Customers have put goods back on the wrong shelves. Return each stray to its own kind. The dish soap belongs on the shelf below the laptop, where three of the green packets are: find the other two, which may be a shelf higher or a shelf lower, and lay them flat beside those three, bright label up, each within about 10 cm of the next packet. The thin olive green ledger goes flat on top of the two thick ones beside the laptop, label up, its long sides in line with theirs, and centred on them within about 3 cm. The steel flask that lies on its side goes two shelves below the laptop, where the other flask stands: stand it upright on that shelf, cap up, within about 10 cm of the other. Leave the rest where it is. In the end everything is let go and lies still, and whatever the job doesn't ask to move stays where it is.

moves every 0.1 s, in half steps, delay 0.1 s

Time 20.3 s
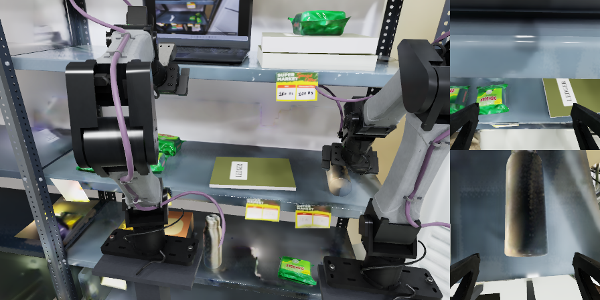C525 R587603435514580558597500477090 L463547438516556581598499481090

R506488526506498500500
R505484522506498498500
R503484520506498498500
R503484518506498498500
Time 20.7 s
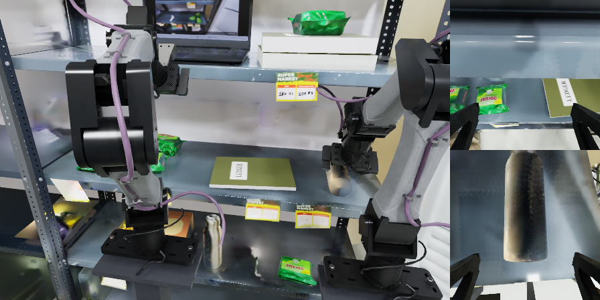C525 R587603436514580558597500477090 L463547438516556581598499481090

R503486516
R501488514
R501492510
R500498504
